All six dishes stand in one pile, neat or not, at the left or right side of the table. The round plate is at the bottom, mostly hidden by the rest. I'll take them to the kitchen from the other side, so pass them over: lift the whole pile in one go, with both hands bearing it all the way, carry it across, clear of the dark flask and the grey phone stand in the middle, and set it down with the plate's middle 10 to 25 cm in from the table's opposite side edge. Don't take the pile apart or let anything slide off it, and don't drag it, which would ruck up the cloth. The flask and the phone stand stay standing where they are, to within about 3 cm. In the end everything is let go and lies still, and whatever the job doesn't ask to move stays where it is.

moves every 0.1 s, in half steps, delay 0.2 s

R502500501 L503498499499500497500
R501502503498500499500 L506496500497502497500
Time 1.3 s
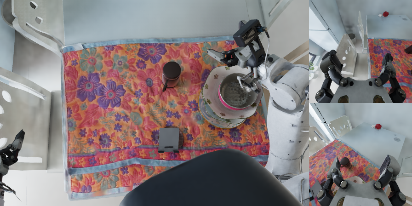C577 R545678340436527572574499567121e591705231 L392677269485530594599499516120e452702169

R504504506494498500500 L511488499494504494500
R508504509491496501500 L518484498492506491500
R513506513491498501495 L522476497489508488495
R514508515489498501495 L528474497486510485495e426476477
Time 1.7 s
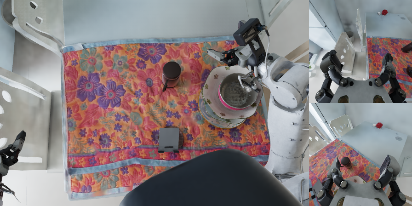C577 R545678341435529570573501568121e592705232 L394677269489534593599495514120e449701168

R515510518485496499492 L535466497484512484493e411468470
R518510521485496499495 L539474492478512484495
R522512522485496499492e543478534 L546464495479514482492
R524514523485494499494e554472533 L553458495481516483494e402440483
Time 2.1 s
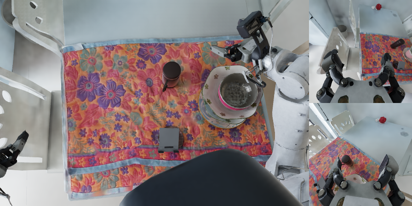C577 R547680343432535565571508570114e595703238 L400672268501545589598482508113e435696165

R526518524485494499491 L554458495479516482492e390418462
R525520525484496499494 L556468492474514483494
R518512517490496499500e540474520 L534480495484508490500
R518512517492496499493e547468516 L537478498484510490494e448438493
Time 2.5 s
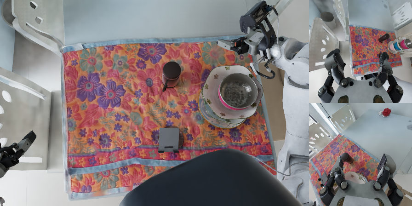C577 R552684348430541558568516571105e603698244 L413664266519557580595468501103e417684163

R524524517486494497493 L556474496479514482494e434418494
R519518513488496498500 L535480497484510490500
R518512515490498499492 L537482496484510490493
R522518516487496500493e542462519 L557478494478512484493e459434520
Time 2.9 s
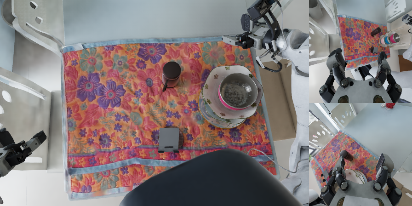C577 R556687351428546552566521572097e610693249 L422659265531564570591458498096e405670163

R519514513490496499500e546460514 L540480499484508490500e466436507
R524522510489496496492 L538486500484508490492
R523524512485496499492 L558484497478512484493
R521516512490498499495 L544484500485510488500e480456523
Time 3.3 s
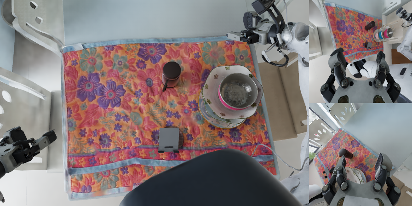C577 R559689353427550547564527572089e616687252 L432656264542569559586449497088e398660165

R520514509492496499492e532462513 L544486500484510490493e483460526
R524520510487494500492e537454517 L558490499479510487493
R525522508489498496495 L546490501486508491500
R521520505490498499492 L548494502486508491492e493478532
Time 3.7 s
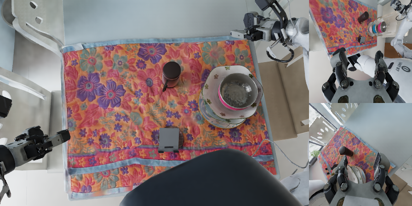C577 R563692355425552540561533572079e619682255 L443653264554571545580440499078e395653172

R524522504487496500492 L561496500481510487493e497478541
R521516507490498499495e523464512 L546498503486506491500
R521514505492498499492e526458511 L547500504488506492492
R530526500489496496492 L563504502484506490492
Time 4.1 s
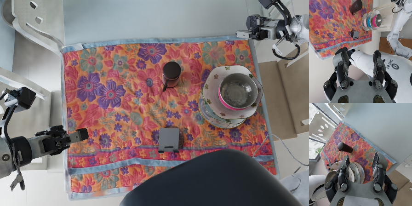C577 R567697356424556534560539570070e622678259 L454652263562571534575434501070e394650180

R521522501491498497495 L548504502488506492495e500482525
R521516501492500499492 L547508504490506492492e497478520
R526520498489498501493e513470511 L555516506485502495493
R522518499490498499495e516466510 L546512501489504496500
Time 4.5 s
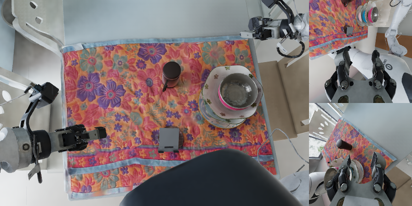C577 R571700356424559529559542569061e625672261 L465653264568569525571429504061e395650187

R524520498491500497492 L547514504491502495493
R523522493490498499493 L558520509489500494493e507498528
R519518494492498499495 L546518501491502495500e500488517
R518516496493500502492e511476504 L541522503492500497493
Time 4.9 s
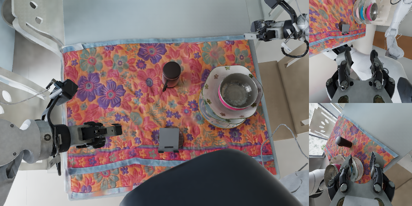C577 R576704355424561523558547566052e626668263 L475656265571568518568427510051e397650193

R520522490491500501493e513474505 L554530508492496497494
R524522491491500495500 L546524501494500498500
R518518489492500499493 L544526500494500498494e506500515
R522518486491500501494 L552534507494494498494e509504518
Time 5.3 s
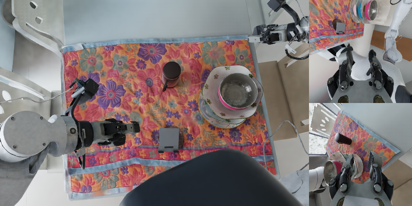C577 R579708354424562519557551564044e627665264 L485660267572568516566426514043e399651198

R517518489494500500500e508482501 L538530500
R515520486494500500494e511480499 L540530501498496499494
R524524481490500499494 L549540511498492499495
R519518488492500499500 L540530501e510508514
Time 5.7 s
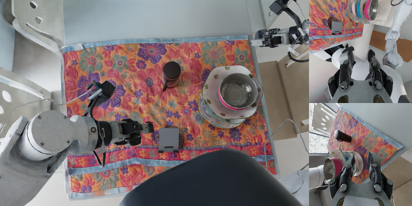C577 R582712351423562516557555561037e628664264 L494666268572567517565426519037e401653202

R517518487494502500495 L537532502498494499495e507504511
R515520482493502502495e510486495 L540544512501488503500
R514518484494500500500e510484497 L537534498499494502500
R519520481492500497500 L536536500499492502500e507500511
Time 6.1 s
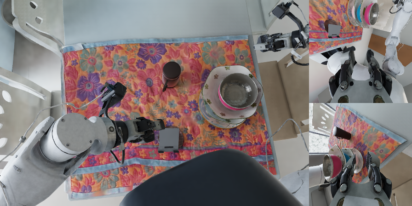C577 R585715348423562513557558558030e628662264 L502673271571567521563426523030e403656205

R518520479492502499500 L541546510503488503500
R517518482494502498500 L534538501501494503500
R515518482494502500495 L534538501502492501495
R514520477493502502495 L538548511504486501495e521524513
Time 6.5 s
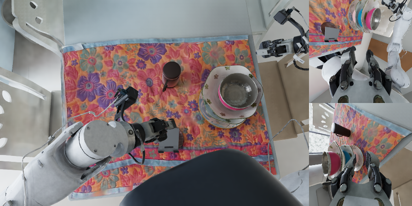C577 R588719345423563510557561555029e630660263 L509681272568568527563427527029e406659208

R515518482494500500500 L534540499500492500500e513510513
R515516482494502500500 L531540502503492503500
R512518477493502502500e510484495 L534550512507486504500
R512518479494500500500e510484497 L532540498502492501500
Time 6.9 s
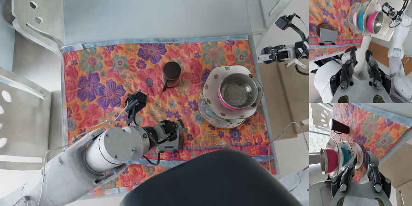C577 R591722341422563508557564552025e631660261 L515689275565568535561427530024e410663210

R514520477492500497500 L532542500502492501500e516514510
R512518477494502500500 L532554513506486502500e523516514
R511516480 L524546504503492503500
R510518478494500500500 L526546505504490501500
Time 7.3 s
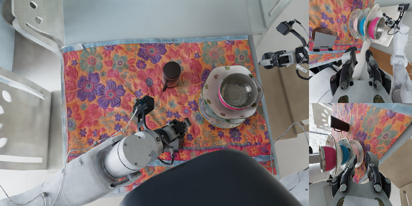C577 R593726337422562506557567548025e632658261 L522698277560567544559426532024e415669211

R509518474491502501500 L529554514508486503500
R510518478493502502500 L525548500502492501500e517502518
R508518477494500500500 L524548504502492501500e516494522
R507522473491500501500 L521556518508488507500
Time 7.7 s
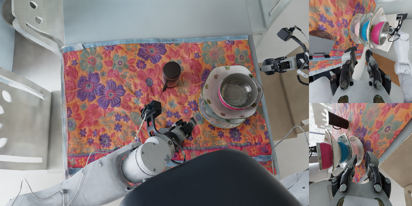C577 R594729333421562504557569545025e633658259 L527707279556566551557425534024e421674212

R506518477493500502500 L521548507505492504500
R505518479493502502500 L521550505503494503500
R505522474491500501500 L523558514507490504500e536518512
R505518480494500500500 L520544505501494503500e523508512
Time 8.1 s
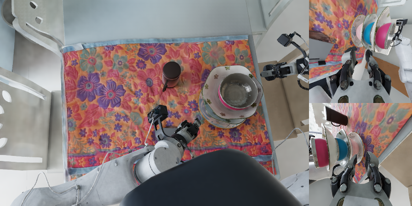C577 R595732328421561502556572541025e634658258 L531716281551564557557425534024e425676215

R502518482496500501500 L515542505501496503500
R501520479493500502500 L514546513508494503500
R500516483494500500500 L511538504503496503500
R498514489496500501500 L509534503501496504500
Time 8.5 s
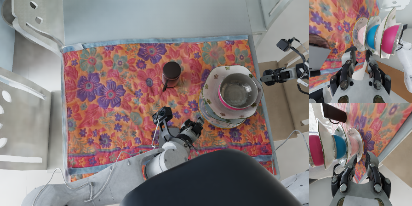C577 R596735324420560499556574538025e634659258 L535725284547563563556424534024e431679217

R498512487496500501500 L509532510
R498512489 L509530505501498503500
R499512491496500501500 L505526504
R496512492 L505524504
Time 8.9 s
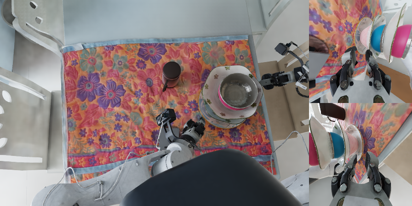C577 R596738322420560497555575536025e633660258 L537732285544562565557425534024e435681217

R496510494496500501500 L505522504
R499506497 L503514503
R498506499 L504512501
R496506499 L503514503
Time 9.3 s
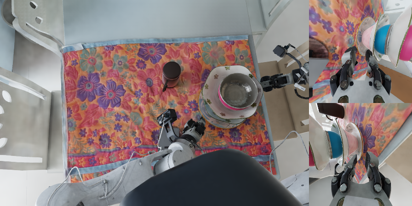C577 R595740320420560496555576534025e632662258 L538735286543562565557425534024e437682217

R497508497497498501500 L503516503
R497506497 L501512503
R496504501e499494508 L500508500
Re500490506 L502508501
